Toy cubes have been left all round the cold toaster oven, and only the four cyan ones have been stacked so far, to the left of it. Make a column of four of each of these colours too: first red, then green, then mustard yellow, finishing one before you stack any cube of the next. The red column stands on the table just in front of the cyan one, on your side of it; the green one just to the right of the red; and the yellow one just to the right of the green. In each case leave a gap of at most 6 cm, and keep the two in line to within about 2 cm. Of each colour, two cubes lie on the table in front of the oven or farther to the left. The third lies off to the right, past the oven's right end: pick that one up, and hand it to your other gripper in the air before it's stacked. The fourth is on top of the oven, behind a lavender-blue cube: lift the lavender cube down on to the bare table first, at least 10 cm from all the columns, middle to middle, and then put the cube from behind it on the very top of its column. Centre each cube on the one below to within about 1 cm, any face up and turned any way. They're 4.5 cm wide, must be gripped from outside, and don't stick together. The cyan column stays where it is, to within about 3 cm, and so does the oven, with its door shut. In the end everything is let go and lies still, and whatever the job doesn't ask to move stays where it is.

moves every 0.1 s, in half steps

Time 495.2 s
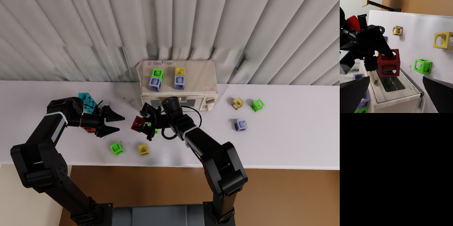C566 R464696321410543505479467408045 L450690319589545505457587476084

R485502489500490504490 L510500499495500490500
R485502489500488506490 L510498499497500490500
R485504487500488506490 L512498499497500490500
R483502487500488506490 L512498499497502490500
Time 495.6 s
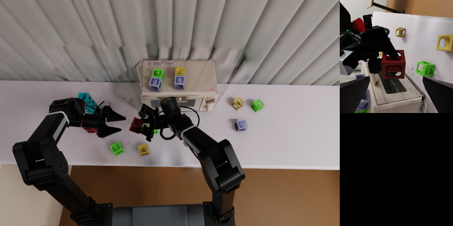C566 R462696320409541501484467407045 L451690319591542504460588475084

R486498491500490504490 L508498498496502494500
R492498494500494502490 L504498498
R496500494 L504496498
R498502492 L504496498
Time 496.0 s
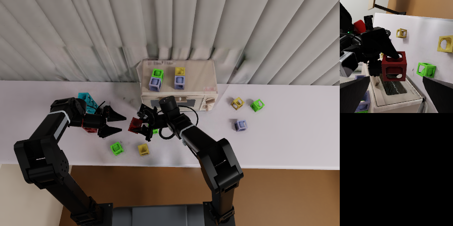C566 R461696320408540499487468406045 L451691319591541503461589474084

R498502492 L504498498
R496502494
R498502494
R498502496
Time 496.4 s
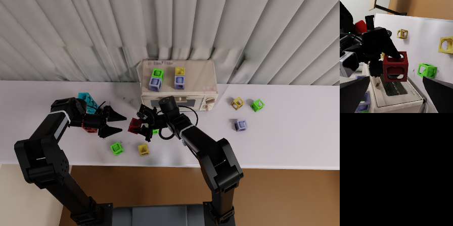C566 R460696319408540498488467406045 L452690319592540503462589474084

hold
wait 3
L514506501
L528512502
L534514504
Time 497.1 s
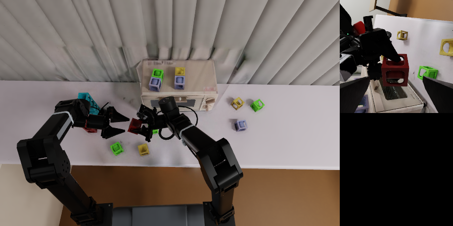C566 R460696319408540498488467406045 L455692319592539502462589473084

L530510506
L524508505
L522506505
L512504505
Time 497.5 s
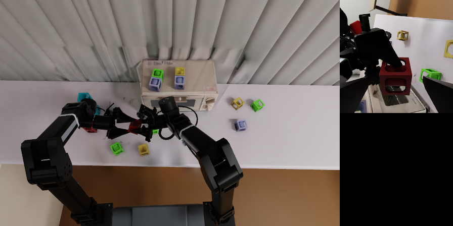C566 R460696319408540498488467406045 L460694319592539502462589473084

L510504505
L512502505
L510502505
L510500505
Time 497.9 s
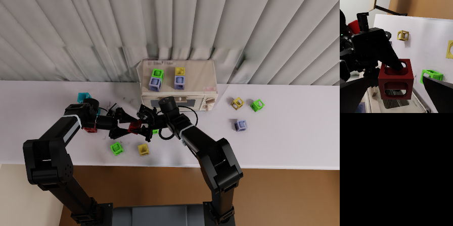C566 R460696319408540498488467406045 L462695319592539502462589473084

L510502505
L512502503502498500460
L510502505502498500460
L506500504502498500460
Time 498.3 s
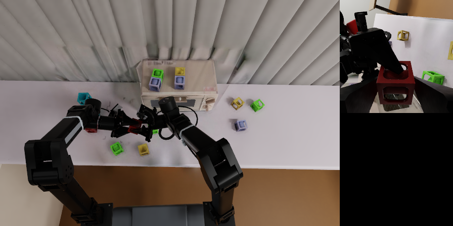C566 R460696319408540498488467406045 L464696319592539502463589473048

L502498504502500500474
L500498504502500500481
L500498504502500500481
L500498504502500500481
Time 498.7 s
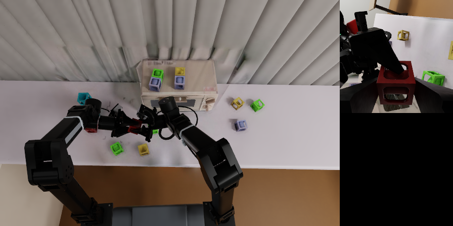C566 R460696319408540498488467406045 L464696319592539502463589473045

L500498504
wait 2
R500500498498500500520
R500500498498500500520
R500500500500500500516
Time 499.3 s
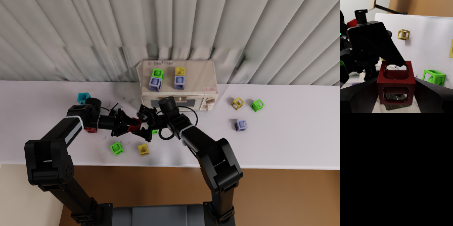C566 R460696319408540497488467406062 L464695320592539503463589474045

hold
hold
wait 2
R522490501
R542482502
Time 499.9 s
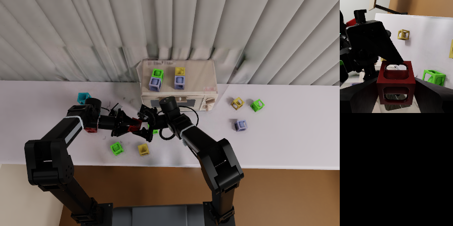C566 R462695319408540498488467406064 L464696320592539503463589474045

R552478501
R552480499500500498500
R540482504500514496520 L476504505503500512490
R527482512500526492520 L454508507507502524490
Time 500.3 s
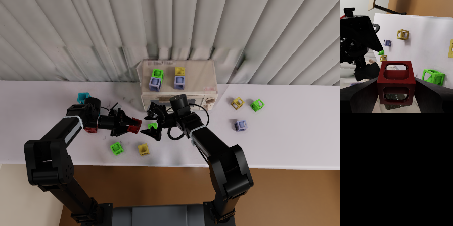C566 R471691320409541503483468407077 L462695320591542503460588475045

R515478527501536490512 L431512512508502537490
R510476537501540488500 L425514510510504541490
R508478540499542488500 L423512510510504541490
R508478540499542490500 L421510510510504543490
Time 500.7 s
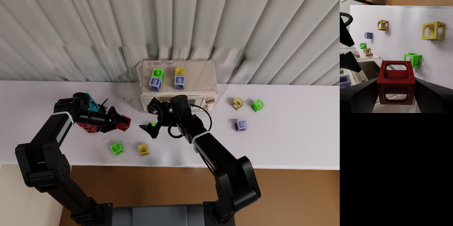C566 R473687326415547523460470413083 L449697323579561506441578480045

R510476543499542490500 L421508512512504543490
R510472545501542490500 L421508512512504543490
R509472547501542488500 L421506512512504543490
R512474545501542488500 L419504511512504545490
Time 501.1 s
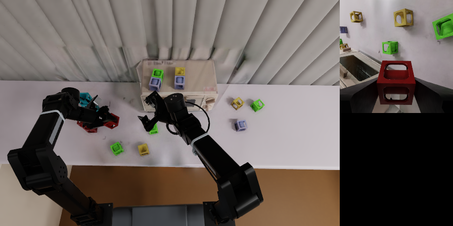C566 R474683333427553543438475426083 L436698326561578510423562486045

R514474545501542490500 L419504513510504545490
R514474545501542490500 L417504513510502543490
R514476545501544490500 L417502513510502541490
R516482543499544490500 L417500515510502541490
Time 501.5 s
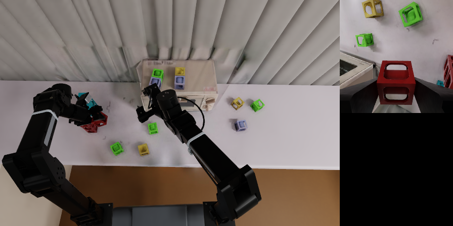C566 R475678340440556558423479440083 L423698328543589513411545490045

R518488543499544488500 L419500517512504539490
R518488543501544488500 L421500516512504539490
R518490539501542490500 L427500516510502535490
R518490539501544490500 L433498516508502533490
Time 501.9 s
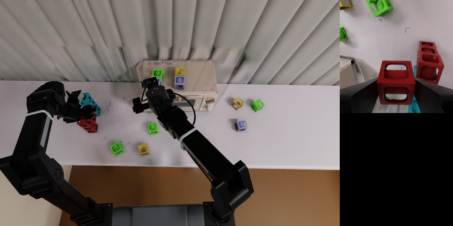C566 R477676348463560571408486464083 L409698331522596519403524494045

R520492537501544490500 L441500515508502529490
R520496535501544490500 L445500511507502526490
R520498531499542490500 L451504509507502524490
R518500529501540490500 L455504510507500524490
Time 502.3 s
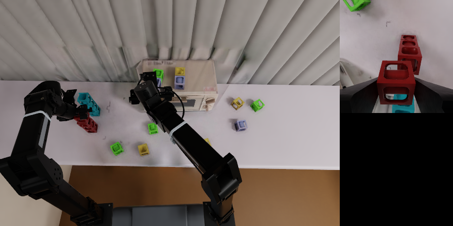C566 R479675354485561578401492488083 L401699333509597522401511496045

R519500525500536492500 L465508508507500522490
R517502523500532492500 L473512509507500520490
R515500513500522496500 L482508507505500514490
R513502511500518496500 L486506505504500508490
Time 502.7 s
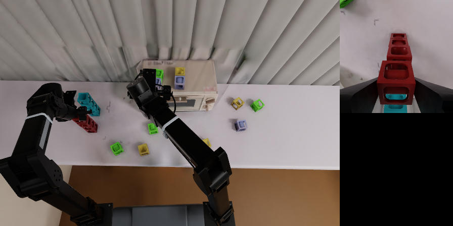C566 R480675358499562579400495503083 L398702333502597525400503496045

R511500513500518494500 L490508503
R509500511502516494500 L492506504
R510504509500516494500 L492506504
R511500511502518496500 L492510504
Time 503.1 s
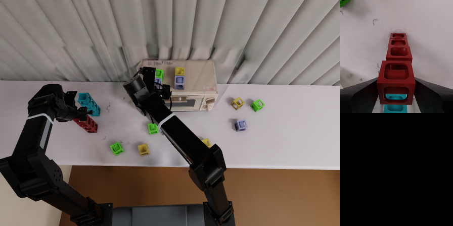C566 R481676360506562578401497511083 L398703333501597525400503496045

R511502511502518494500 L492512504
R511502511502518494500 L492510504
R510502507500512496500 L492506504
R510500503500508496500 L490502503
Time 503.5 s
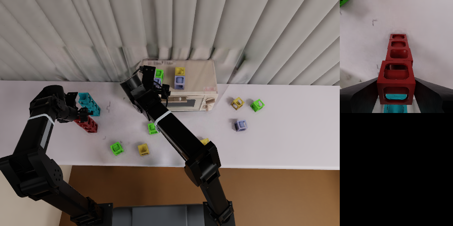C566 R481676361513562578401499517083 L398705333501597525400503496045

R508498500502506498500 L490500503
R508498500 L492500504
R506498500 L492500504
R506498502 L492498504
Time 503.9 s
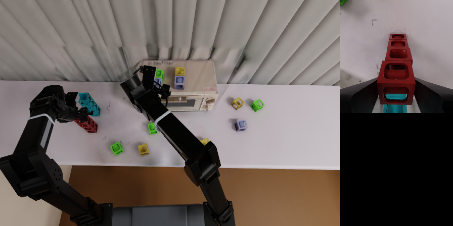C566 R482676361514561578402499519083 L398705333501597525400502496045

R504498500 L494498502
L496498502
L496500500
hold
